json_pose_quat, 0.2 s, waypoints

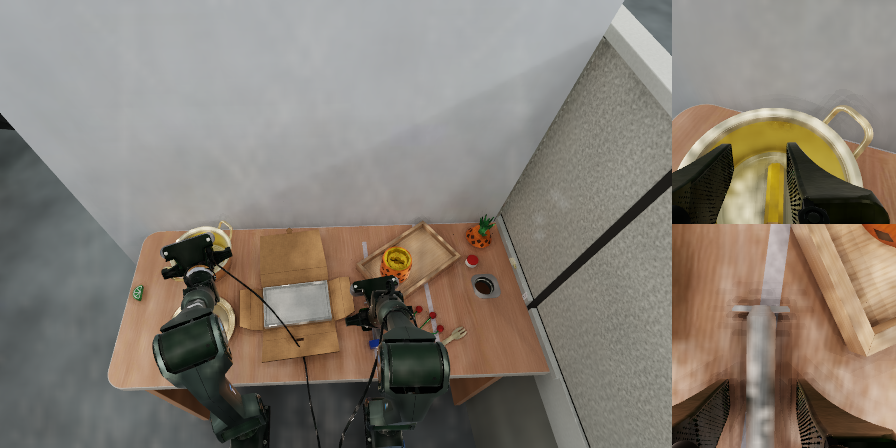R 239 -152 13, 20 3 -98, 16 -99 0, 40. L 402 311 125, 83 33 -46, 37 -93 0, 34. Camera -122 -37 1001, 56 -2 -83, -3 -100 0
{"right": {"position": [0.239, -0.152, 0.013], "rotation": [0.007, -0.992, -0.082, -0.100], "gripper": 0.040}, "left": {"position": [0.402, 0.311, 0.125], "rotation": [0.099, -0.839, -0.159, -0.511], "gripper": 0.034}}

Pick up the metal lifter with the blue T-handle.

{"right": {"position": [0.239, -0.151, 0.012], "rotation": [0.006, -0.992, -0.076, -0.104], "gripper": 0.004}, "left": {"position": [0.400, 0.310, 0.131], "rotation": [0.094, -0.840, -0.158, -0.511], "gripper": 0.036}}
